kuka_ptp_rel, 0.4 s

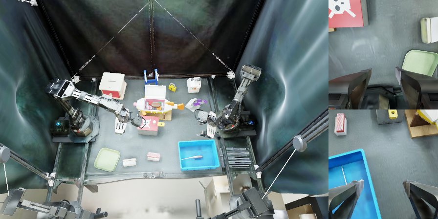R joints 58 -36 51 -40 68 87, -106 -257 170, 16 59 -79, 96 -26 0, 60. L joints -17 -8 21 0 79 -8, -82 191 167, 1 4 -100, -99 16 -1, 41. Camera -690 -14 1340, 53 -3 -85, -4 -100 1

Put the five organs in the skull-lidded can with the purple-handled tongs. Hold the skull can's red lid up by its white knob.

R: PTP_REL {A1 -10.46, A2 -4.97, A3 1.49, A4 1.04, A5 -0.52, A6 -6.19}
R: GRIP(60.5)
L: PTP_REL {A1 5.06, A2 9.54, A3 -10.59, A4 0.03, A5 4.95, A6 4.52}
L: GRIP(40.3)
